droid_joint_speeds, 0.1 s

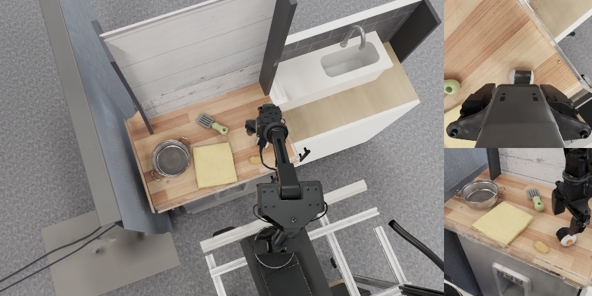R joints -18 6 33 2 48 19, 264 -83 61, 1 -1 -100, -65 -76 0, 56. Camera 42 108 975, 24 -9 -97, -34 -94 0

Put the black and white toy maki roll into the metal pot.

[0.00, 0.00, 0.00, 0.00, 0.00, 0.00, 0.00]
